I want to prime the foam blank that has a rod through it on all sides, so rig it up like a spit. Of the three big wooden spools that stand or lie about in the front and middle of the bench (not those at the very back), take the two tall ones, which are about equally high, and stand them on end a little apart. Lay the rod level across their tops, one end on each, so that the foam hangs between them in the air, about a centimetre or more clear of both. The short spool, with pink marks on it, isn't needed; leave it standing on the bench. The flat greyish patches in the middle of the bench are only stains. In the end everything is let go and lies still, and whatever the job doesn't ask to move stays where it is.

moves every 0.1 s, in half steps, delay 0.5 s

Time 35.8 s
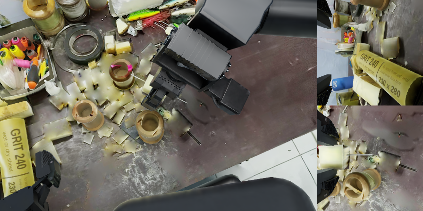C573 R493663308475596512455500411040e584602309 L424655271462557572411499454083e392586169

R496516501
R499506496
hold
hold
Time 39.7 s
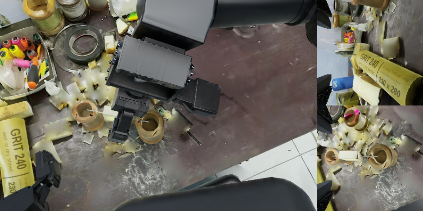C573 R477650295472596505480500402083e565592313 L424655271462557573411499454083e392586169

done
